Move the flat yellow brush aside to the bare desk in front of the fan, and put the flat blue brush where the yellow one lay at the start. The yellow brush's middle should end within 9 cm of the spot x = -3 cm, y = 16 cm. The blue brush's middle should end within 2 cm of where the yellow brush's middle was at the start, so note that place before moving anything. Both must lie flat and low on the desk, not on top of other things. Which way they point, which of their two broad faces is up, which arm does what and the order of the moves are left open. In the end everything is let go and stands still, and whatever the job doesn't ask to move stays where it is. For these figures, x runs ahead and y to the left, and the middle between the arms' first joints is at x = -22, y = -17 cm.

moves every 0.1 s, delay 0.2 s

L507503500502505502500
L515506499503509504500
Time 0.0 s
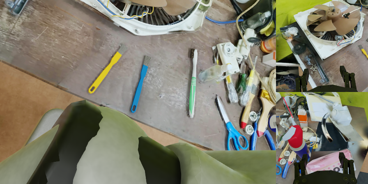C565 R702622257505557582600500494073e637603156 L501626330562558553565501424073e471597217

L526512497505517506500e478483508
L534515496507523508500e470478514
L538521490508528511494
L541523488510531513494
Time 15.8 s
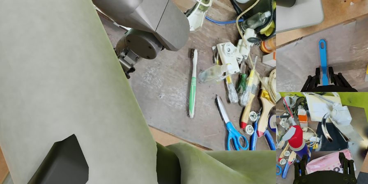C565 R702622257505557582600500494073e637603156 L553674300500600500418500557020e489560313

L500494501
L500489501
L501476502500500499515
L502467503500500499515
L504462508501500499530
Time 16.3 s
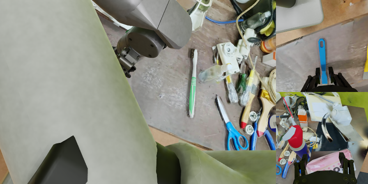C565 R702622257505557582600500494073e637603156 L553669300499600499418500557025e487557312

L504462510501500499522
L504472511501500499531
L504481510501500499520
L502491505501500500512
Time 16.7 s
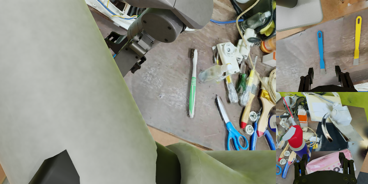C565 R702622257505557582600500494073e637603156 L554656303500600500418500557059e483552311

L501496502
hold
hold
hold
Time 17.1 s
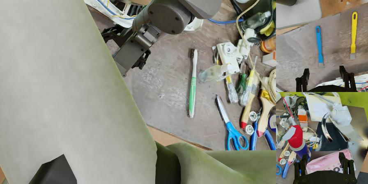C565 R702622257505557582600500494073e637603156 L554654304499600500418499557071e482551311

hold
hold
hold
hold
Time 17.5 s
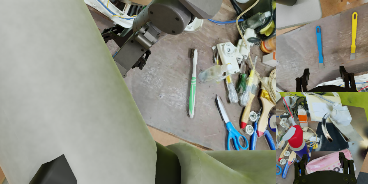C565 R702622257505557582600500494073e637603156 L554654304500600500418499557071e482550311

hold
hold
hold
hold
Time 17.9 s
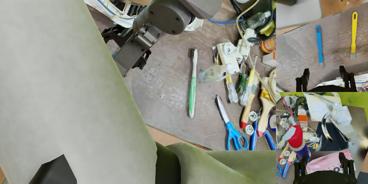C565 R702622257505557582600500494073e637603156 L554654304500600500418499557071e482550311

hold
hold
hold
hold
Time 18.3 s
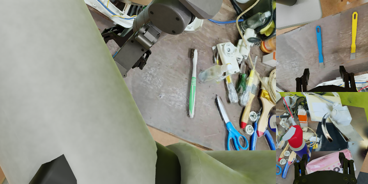C565 R702622257505557582600500494073e637603156 L554654304500600500418499557071e482550311

done
